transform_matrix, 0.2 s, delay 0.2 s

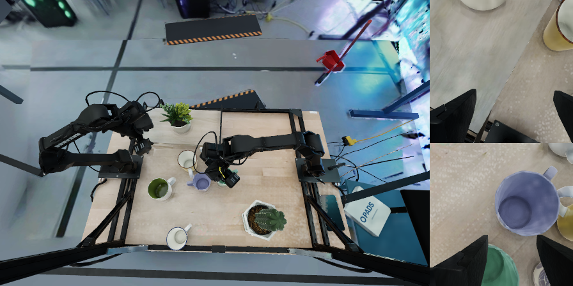R -63 26 159, -26 36 -90, 70 71 8, 40. L 81 312 235, 18 -30 -94, -90 -43 -3, 66. Camera -253 20 932, 41 0 -91, 2 -100 0
right matrix: -0.666 0.698 -0.264 -0.063 0.605 0.712 0.357 0.026 0.437 0.078 -0.896 0.159; gripper: 0.040
left matrix: 0.398 -0.900 0.177 0.081 -0.849 -0.434 -0.302 0.312 0.349 -0.030 -0.937 0.235; gripper: 0.066

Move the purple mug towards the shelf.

right matrix: -0.650 0.708 -0.277 -0.077 0.615 0.704 0.356 0.030 0.447 0.061 -0.893 0.152
left matrix: 0.399 -0.900 0.176 0.082 -0.848 -0.435 -0.302 0.312 0.348 -0.029 -0.937 0.235
